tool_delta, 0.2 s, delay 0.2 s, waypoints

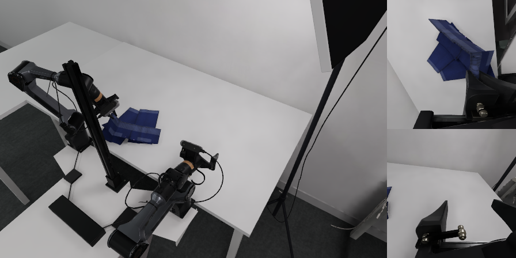R 56 857 686, 51 33 80, 86 -11 -51, 100. L -356 849 889, 29 94 19, -73 35 -58, 12. Camera 1002, 1 73 69, 100 -1 0

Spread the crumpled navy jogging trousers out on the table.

R500500500 L513510527495495488488
